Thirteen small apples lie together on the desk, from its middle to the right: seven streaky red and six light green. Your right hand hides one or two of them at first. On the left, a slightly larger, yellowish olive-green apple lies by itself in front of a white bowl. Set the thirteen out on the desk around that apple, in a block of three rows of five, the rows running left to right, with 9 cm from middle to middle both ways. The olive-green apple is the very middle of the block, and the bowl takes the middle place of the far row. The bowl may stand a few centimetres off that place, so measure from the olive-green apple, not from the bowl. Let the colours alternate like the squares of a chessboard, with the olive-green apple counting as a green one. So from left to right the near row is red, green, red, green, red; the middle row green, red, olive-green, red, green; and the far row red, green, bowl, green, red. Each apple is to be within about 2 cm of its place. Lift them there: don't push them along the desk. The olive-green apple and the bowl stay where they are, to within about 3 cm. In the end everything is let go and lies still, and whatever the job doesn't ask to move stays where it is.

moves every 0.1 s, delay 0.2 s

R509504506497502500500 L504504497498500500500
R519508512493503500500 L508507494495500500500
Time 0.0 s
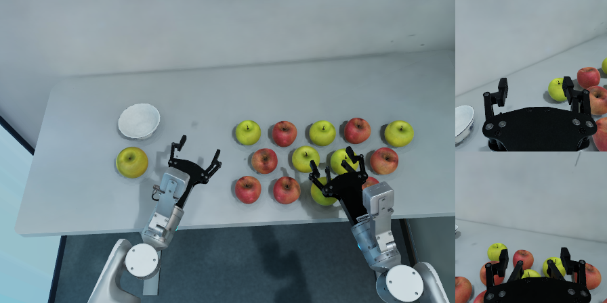C558 R538677352467492594594493532072e579691214 L473678363540492592590522463071e416688229

R533512520488507500500 L514512489491499500500
R540514525483510499500 L517514486488499501500
R542514526481511499500 L519514485486499500500
R541511526481511499500 L517512486485499500500
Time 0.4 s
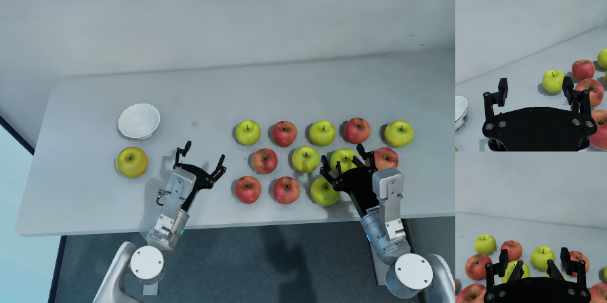C558 R547682358474506596596497527072e580690218 L476682360538502592591519462071e417688227

R540511525480512500500 L518512486485499500500
R537509524480512500500 L517511486486499500500
R537510525480511500500 L518511486486499500500
R538510526480511500500 L518511487485499500500
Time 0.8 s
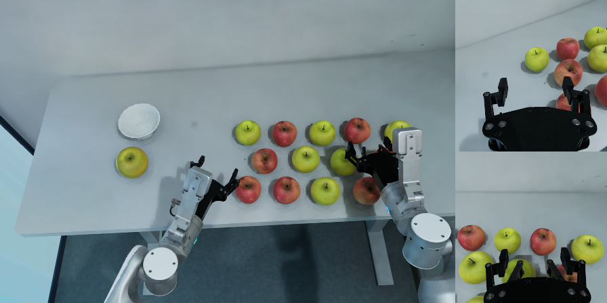C558 R563689368490535593599502510072e579687231 L482689355536523590591511461071e420690227

R541511527481511500500 L519510487486499500500
R541512528481511500500 L520509487487499500500
R536510524485509500500 L518509488489500500500
R518502514494504500500e504480522 L511502494495500500500e505500505
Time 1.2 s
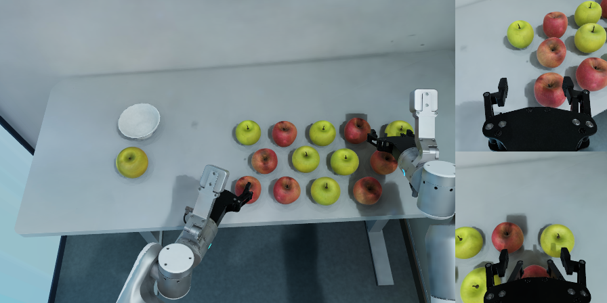C558 R579696377504561579600501494072e577680249 L489696349534543584592504461071e427691229

R516505510494503500500 L508503495497500500500
R512506506495502499500 L504502497
R506498504 L503500499
hold
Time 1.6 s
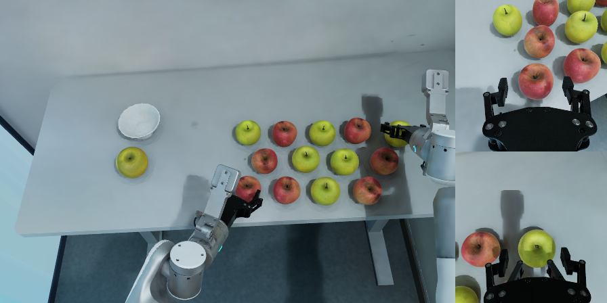C558 R588698383509570570599500487072e577671260 L493698346534550580592500461071e431691230

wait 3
R501510503 L502509505
R501519506 L504519509
R500526506 L506526512
R500526506 L507526513
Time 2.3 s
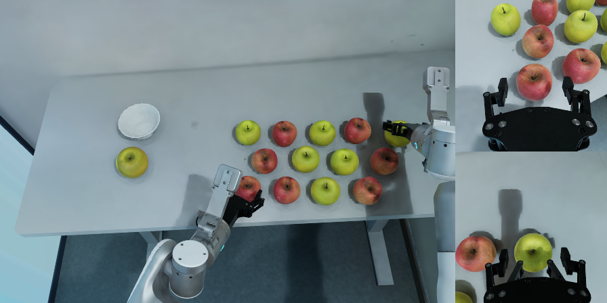C558 R589700384510571570599500486072e578669261 L494700347534550580592500461071e431691231

R499523505 L505523511
R499519504 L504519509
R498513504 L503513506
R498510503 L503509504
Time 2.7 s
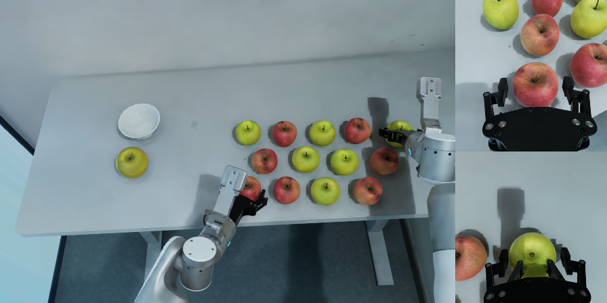C558 R589710387510571570599499486072e577669262 L496710352534550580592500461071e432691233

R498504502501500501460 L502504502500500500460
R498501500501500501460 L501501501500500500460
R498500500500500500460 L500499501500500500460e495498503
R499500500500500500460 L500499500500500500460e495498503
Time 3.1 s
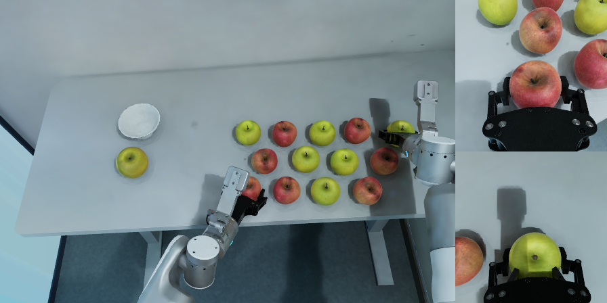C558 R589713388510571570599500486063e577668263 L497713353534550580592500461058e433691234

R499500500500500500460 L499500500500500500460
L499500500500500500460
hold
hold
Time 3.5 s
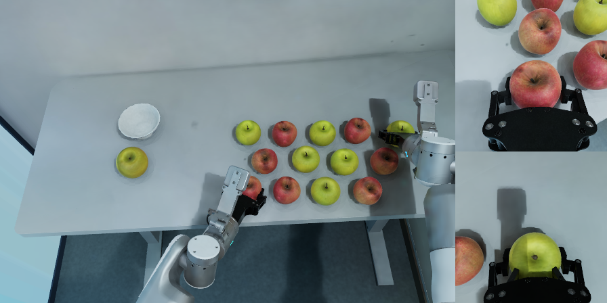C558 R589713387510571570599500486063e577668263 L497713353534550580592500461055e432690234

hold
hold
hold
R500488499 L500486500
R500476499 L500473499
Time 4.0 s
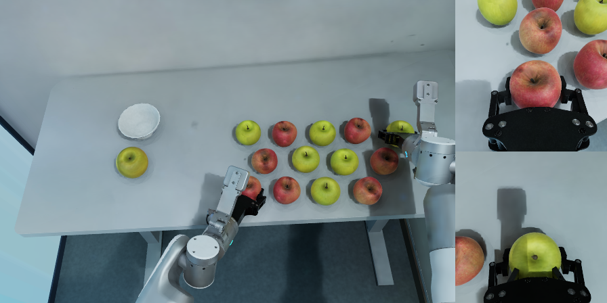C558 R589713387510571570599500486063e577668263 L497713353534550580592500461055e432690234

R495457499501498501490 L491453503501497499490
R491446497501497500490 L484442505501495499490
R472450493502495500490 L464448515502493499490
R453462488502493500490 L448463522502492499490e482491513
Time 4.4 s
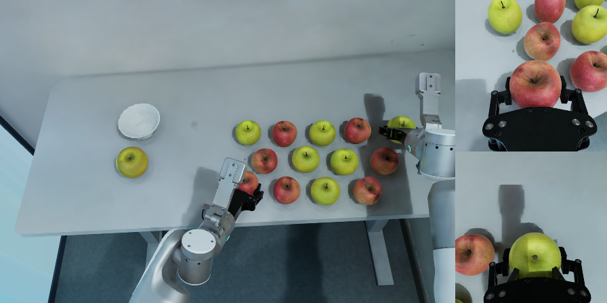C558 R587703386508572569599500488063e577668262 L494702353532552579593500463055e432690236

R438481485501491501490 L433482526501490500490e474491510
R437491484501491501490 L430490527501489501490
R439500483500490498490 L431497526500489500490
R438502483500489498490 L431498527501488500490
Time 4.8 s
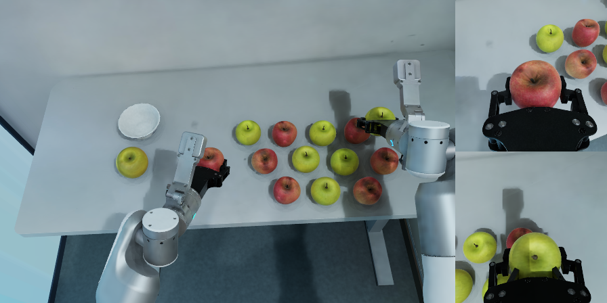C558 R567690381500571571600502498063e574671261 L473689361522550583597500474055e427687240

R436502483500489499490 L430498527501487500490
R436502483500489500490 L432499526500488500490
R435502483500488500490 L432498526500488500490e483486513
R435502483500488500490 L431497526500487500490
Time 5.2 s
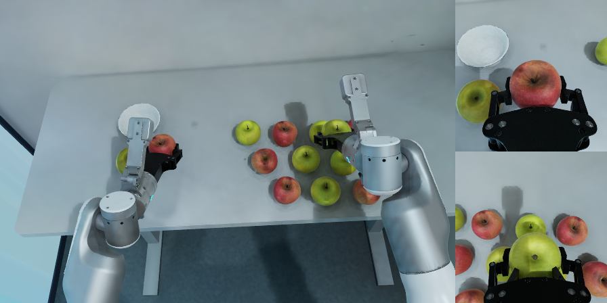C558 R542691374491571570599500513063e572673259 L446690371508550586600500490055e420684243

R435501483501489500490 L429497527500487500490
R436501482500489500490e488498505 L431497527501488500490
R436502483500490500490e489495507 L430498526501488500490
R438501486501491499490 L431499525500488500490
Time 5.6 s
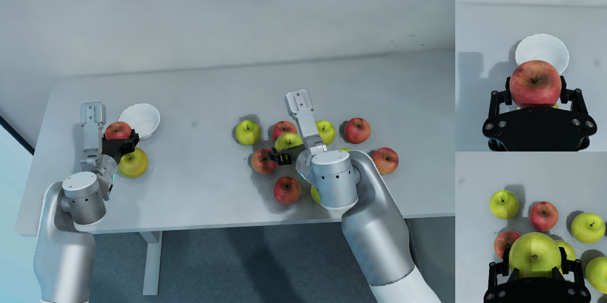C558 R515692366479571567596501529063e565675259 L419690381494550586600500508055e415678249

R437508485501491500490 L433505525500489500490
R439514485500492500490 L435511526501491500490
R453525489500494500490e493492508 L450528520500493500490
R465532493500495500490e501491508 L463538514499494500490
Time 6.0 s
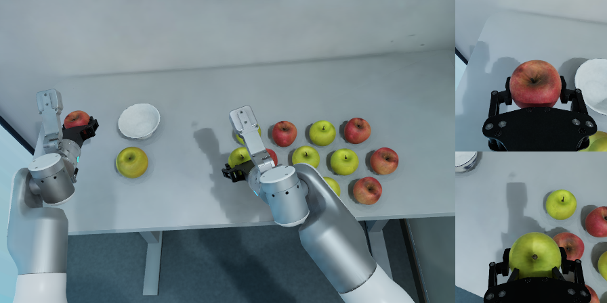C558 R490695360471571564591500541063e559673262 L392692392480550585597499523055e412669257

R489536500501498497490 L485542508499497500490
R496533501 L498537504
R500525501 L504528502
R502520501e506497503 L502521501
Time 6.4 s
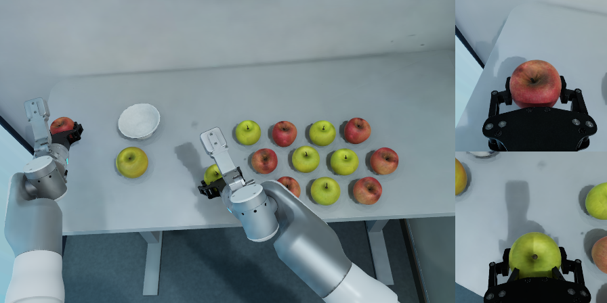C558 R477706357467570563589500546063e557672263 L378706396474549583595500530055e413662265

R502510502500500500514e507494505 L502508502500500500517
R503503503500500499509 L502502502500500500517
R502499502500500500507 L502500501500500500515
R502500501 L502501500
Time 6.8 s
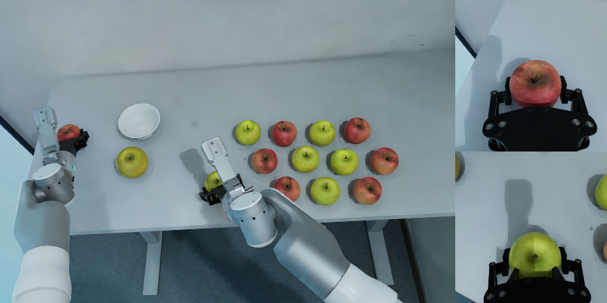C558 R477713357467571563589500546066e558671264 L378713397474550583595500530061e416660267

R502500501 L502502500
L502503499
L501502499
L501501500
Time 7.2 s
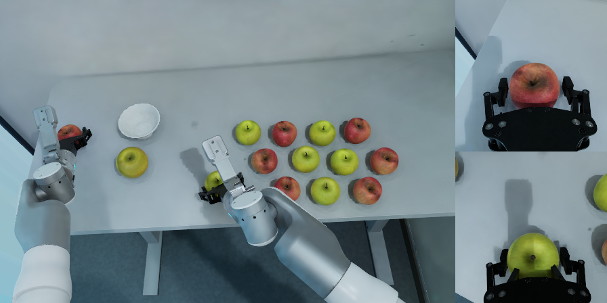C558 R477713357467571563589500546070e558671264 L379712397474549583595500530071e416660267

hold
hold
hold
hold
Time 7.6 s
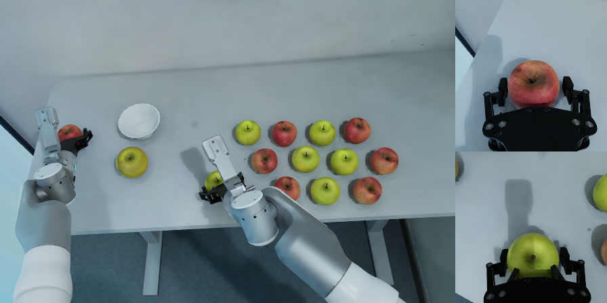C558 R477713357467571563589500546070e558671264 L379713397474550583595500530071e416660267

R501491498 L502488495
R502481496 L504477489
R504465494 L507464479500502501500
R506456492501502500500 L512457472500504502500
R520455491502504501500 L529460468500508503500
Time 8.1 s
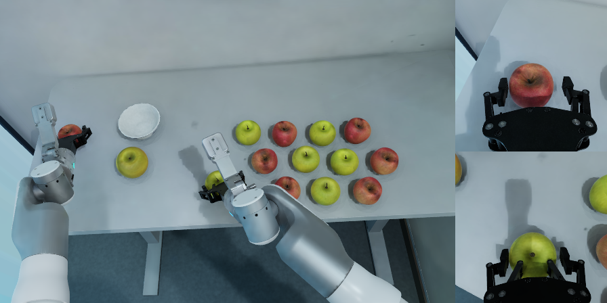C558 R478708356467571562589500546070e560671264 L381706394475550583596500529071e413665262

R531460488501504502500e528498498 L544471466499511504500
R548476490501506501500e543498495 L556486468499513505500
R556484494504506499500 L559495470499514506500
R558499493502507500500 L563504472497516506500
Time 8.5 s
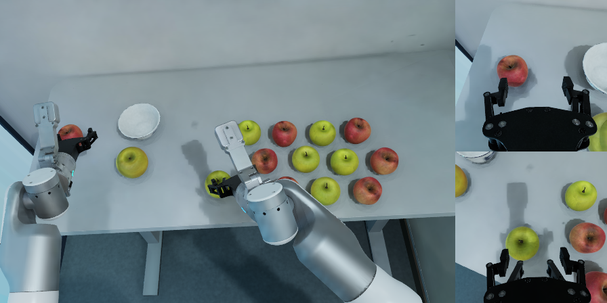C558 R488692352470571564591501542070e566672262 L395692382483550585598504517071e408674249

R558506493501507501500 L564505473497516506500
R559508493502508501500e548496477 L564505474498516507500
R558509493502508501500e548491476 L564506473498517507500
R558510494502507500500 L564507473498517506500
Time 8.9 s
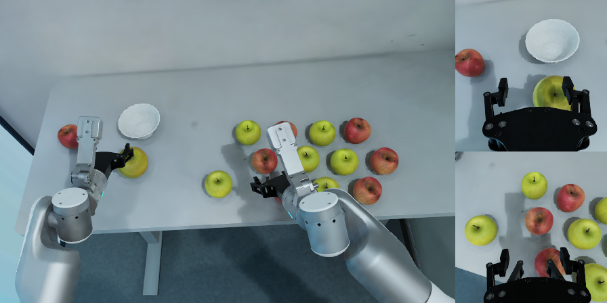C558 R512691350476568569595500532070e583672255 L421691371497551586599513496071e407678240

R557510493501507500500 L563506474498516506500
R559509494501507500500 L564506473498516506500
R558509494501507501500 L565505473498516506500e500497505
R556509494501507500500 L564505474498514505500
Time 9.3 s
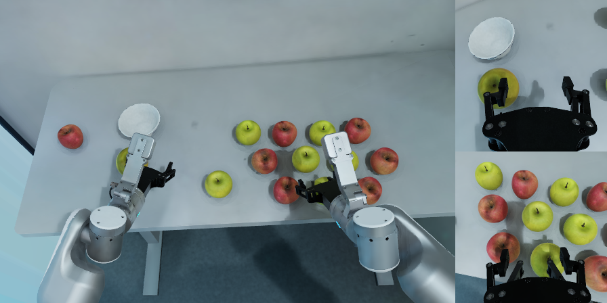C558 R536694348483566573597500523070e600668245 L446693361512553584594521473071e406679238

R553509494501506500500 L560503477499512505500
R542507495501504500500 L551502481499509503500
R534506495 L540501485499506502500
R516504497 L521499492500503501500
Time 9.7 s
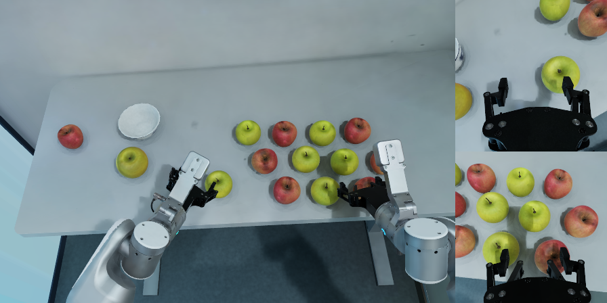C558 R557697346489565576599500514070e612663234 L471695351523557579586527456071e408680240

R506502499 L508499497e498497504
Le495496503
hold
hold
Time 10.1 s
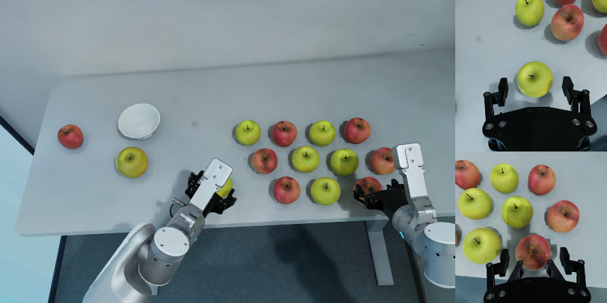C558 R564698345490564576599500513070e615660230 L479696348526557578584527452071e411680242

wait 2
R499510503 L501511505
R499519506 L502522510
R498527506 L500531513
R498528507 L501532514
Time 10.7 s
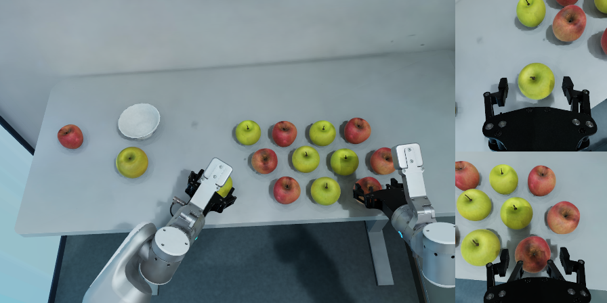C558 R564700346490564576599500513070e614661230 L479698350526557578584528453071e411680242

R498524506 L500528513
R499520505 L501523510
R500513505 L501515508
R499510503 L501512505
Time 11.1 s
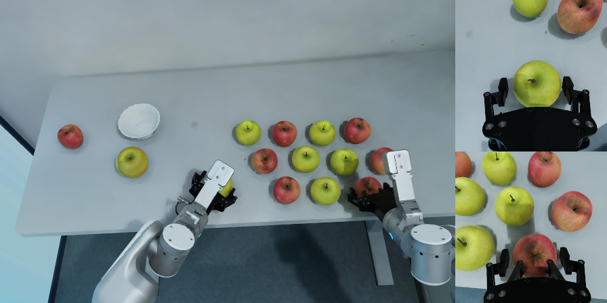C558 R563710349490564576599500513070e612664232 L479709355525557578584528453071e412680243

R499504502500501500460 L501505502500500500460
R499501500500501500460 L501502500500500500460
R500499500500500500460 L501500500500500500460
R501499500500500500460 L501501500500500500460
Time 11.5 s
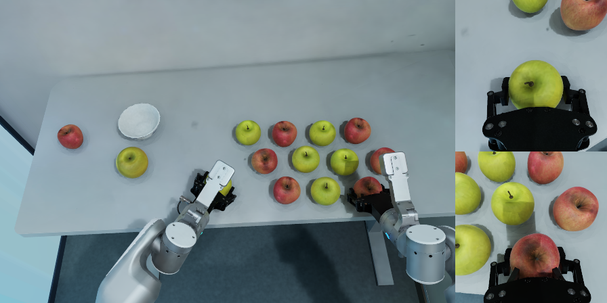C558 R563713350490564576599500513059e611665232 L479713357525557578584528453063e413680244

R500500500500500500460 L501501500500500500460
R500500500500500500460
R500488499 L503490497
R500476499 L505479495
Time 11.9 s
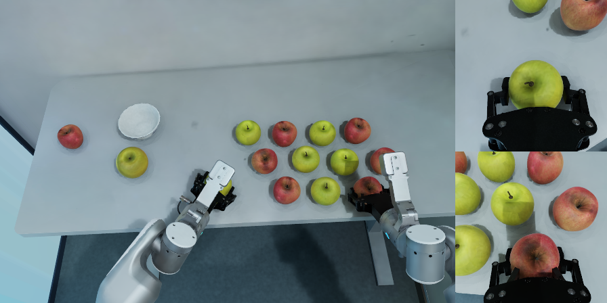C558 R563713350490564576599500512057e611665232 L479713357525557578584528453063e413680244

R496457501501499500490 L492466504
R491445501502498500490 L476460514501498500490
R470450504502496500490 L455465525501495501490
R451462506502494500490 L449473529501494500490
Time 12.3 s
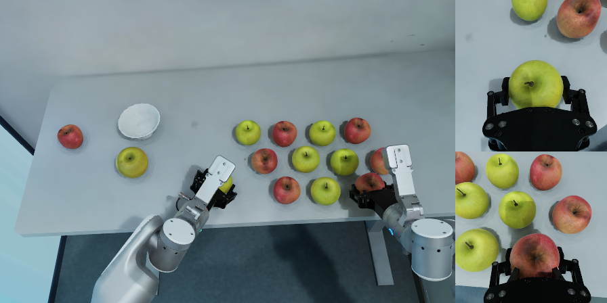C558 R561703349490566575599501513057e611664234 L477705357525558577584527452063e411678245

R434478506501492501490 L441482532501492500490
R433489507501492500490 L441484532501492500490
R433497507501492500490 L441485532500492500490
R435499508501492500490 L441484532500491500490
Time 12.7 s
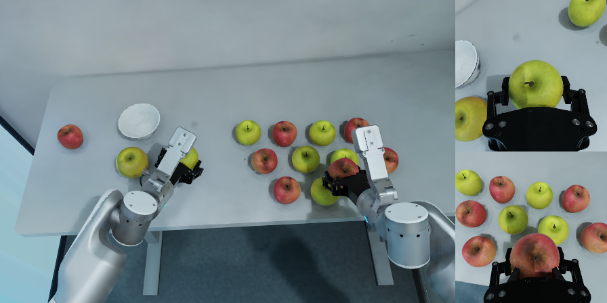C558 R542691350484565575598500521057e603666243 L458696368519558580587528460063e406672249

R434501507500491500490 L441484532501491500490
R434501507500492500490 L442485532501491500490
R434502507500492500490 L440490532501491501490
R434503507500492500490 L441494532501492500490e497478516
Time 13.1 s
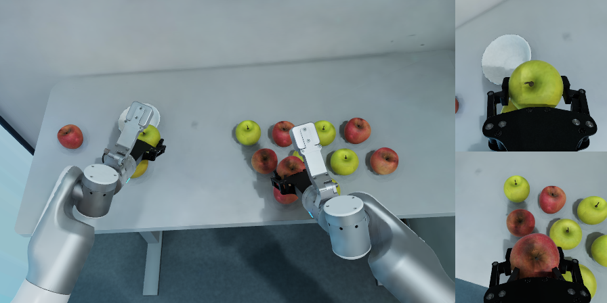C558 R515691353475564572595500532057e588670255 L435691380509558581591527470063e402665253

R437508507501493500490 L445510528500493500490
R438514507501494500490 L447520525500493501490
R452526505500495499490 L464533516499495500490
R466533505500496499490 L478538510500497500490
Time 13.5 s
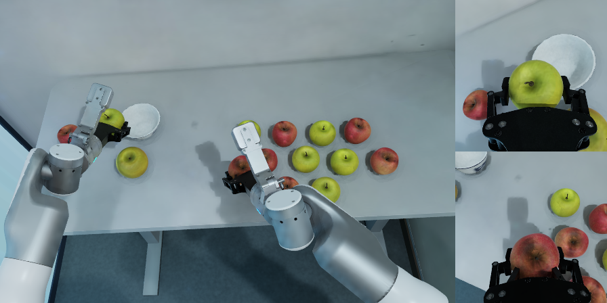C558 R489694355468564570591500542057e573669263 L412693392500557582594528480063e402659259

R485536504 L488536506
R495532502 L491532503
R500525502 L495521503
R499519500 L496515502
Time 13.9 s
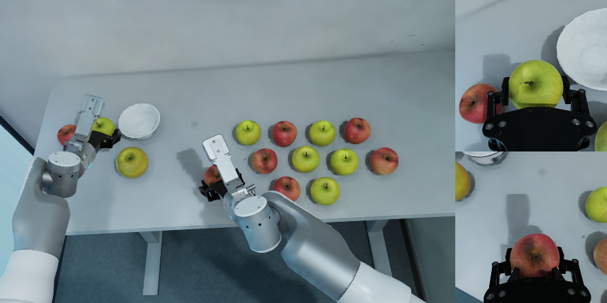C558 R477707357465564568589500546057e564669265 L403707396497557582594528484063e407658263

R498509500500500500515 L499506502500500499514
R499503500500500500515 L500501501500500500509
R499501500500500500513 L500499501500500500508
hold
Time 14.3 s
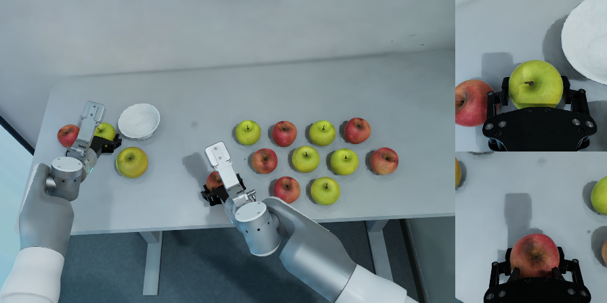C558 R477713358465564568589500546062e563670265 L401713397497557582595528484066e409658265

hold
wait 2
R501492497 L503490495
R503483494 L505480490
R508469494 L506466482
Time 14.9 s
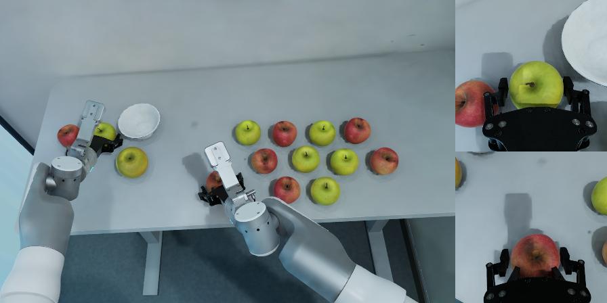C558 R477713357465564568589500546070e563670265 L402712397497558582595528484071e408658264

R512462493500501501500 L508458476499500499500
R527464503500506501500 L522458472499502497500
R540471513499510500500 L533463468499502496500
R549484521499512499500 L546479467498503495500
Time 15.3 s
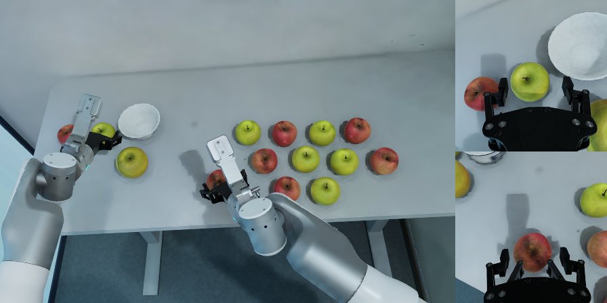C558 R481701355466565568590500544070e567669264 L407698389499559581595526483071e401660257

R550491525499513500500 L552490468498503495500
R552498527498515500500 L556502469497503494500
R552500528498515499500 L560507471497504493500
R550501528498515499500 L560511472497504493500
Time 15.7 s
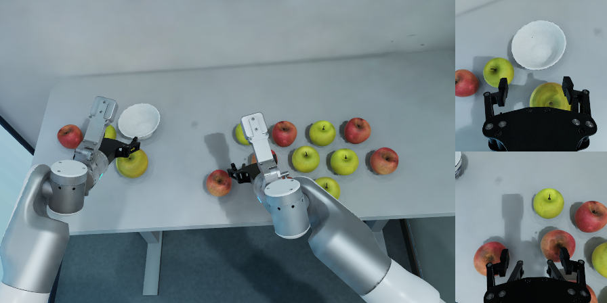C558 R499696363478566572596501528070e571669264 L425689377505561579596519479071e399665251

R551501529498516500500 L560512473497504493500
R551502528498516500500 L560512473497503493500e520519494
R550501528498515500500 L559511472497503494500e521517494
R546501526498513500500 L558511473497504495500
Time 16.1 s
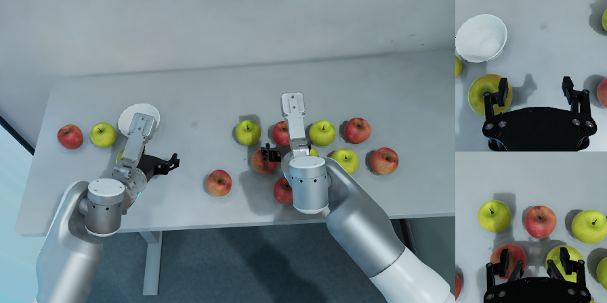C558 R520697374494569572600501507070e572666266 L449693366515563577596509474071e408675247

R544500525499511500500 L557512473497503495500
R534500520500508500500 L546510478498502496500
R528499516500506499500 L537508482498502497500e511506498
R516499508 L518504491e500499501
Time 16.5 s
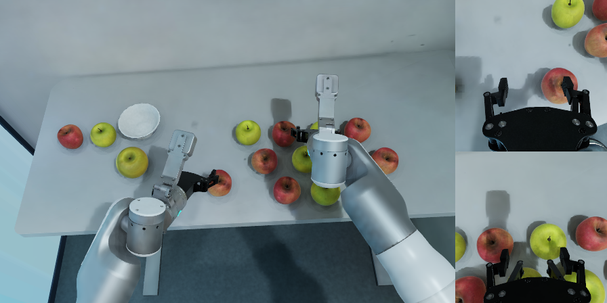C558 R537699384507571571600501490070e571662269 L471696357522564574596502471071e417681245

R506497503 L505501497
R500498501 L497499501
R500498501
R501498501
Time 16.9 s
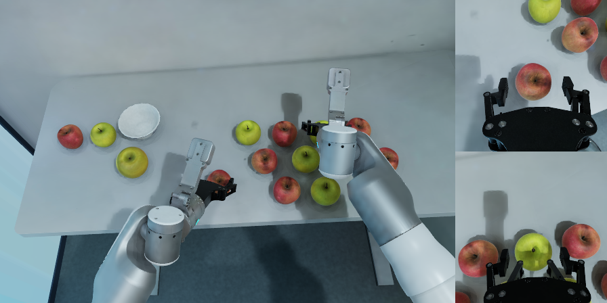C558 R542699387510571570599500486070e571660270 L478698353524564573595499469071e419682245

R501498501
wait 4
R500509502 L502509503
R500518504 L503518505
R500526504 L502527506
R500527505 L502528507e492494504
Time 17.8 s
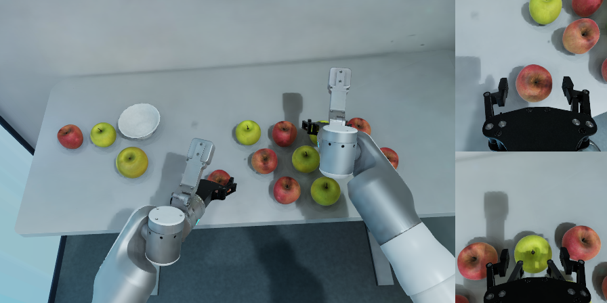C558 R543700388510570571599500486070e571660270 L478700354524564573595499470071e419682245

R501524504 L501525506e493494505
R500520503 L499520506
R500514502 L501515504
R499510502 L501511503
